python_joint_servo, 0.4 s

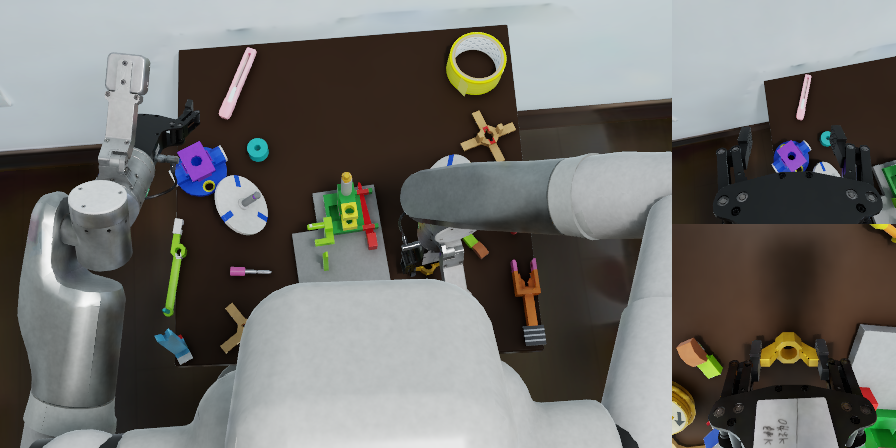R joints 70 24 -127 -80 -38 -26 40, 313 -131 29, -7 -2 -100, -22 97 0, 47. L joints 7 21 3 -125 -28 61 10, 463 238 305, 80 -8 -59, -12 -99 -2, 70. Camera 10 23 1291, 28 -1 -96, -3 -100 0
right.servo_j([1.229, 0.415, -2.214, -1.403, -0.662, -0.449, 0.696])
right.gripper.move(0.047)
left.servo_j([0.117, 0.361, 0.045, -2.180, -0.493, 1.066, 0.175])
left.gripper.move(0.070)

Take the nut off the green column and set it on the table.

right.servo_j([1.232, 0.417, -2.215, -1.405, -0.662, -0.450, 0.696])
right.gripper.move(0.061)
